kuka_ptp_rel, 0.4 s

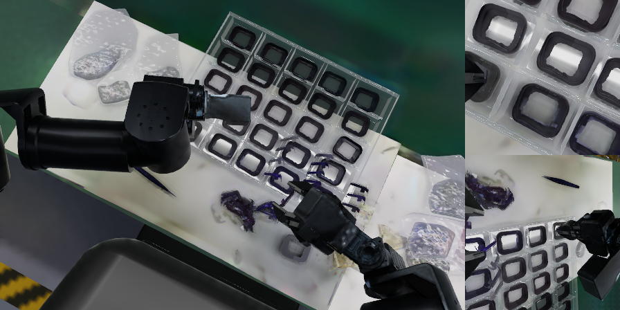R joints 10 -44 34 -133 3 40 37, 275 -53 100, 21 69 -69, 97 -21 9, 39. L joints -22 35 -63 -111 -39 86 -73, 324 191 17, 0 1 -100, -92 -39 0, 0. Camera 170 7 859, 17 9 -98, 45 -90 0

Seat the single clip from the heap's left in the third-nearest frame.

R: PTP_REL {A1 6.96, A2 6.31, A3 -13.30, A4 0.27, A5 -7.42, A6 5.46, A7 -2.45}
R: GRIP(32.9)
L: PTP_REL {A1 1.41, A2 -0.73, A3 1.33, A4 0.82, A5 -4.62, A6 -1.27, A7 -3.39}
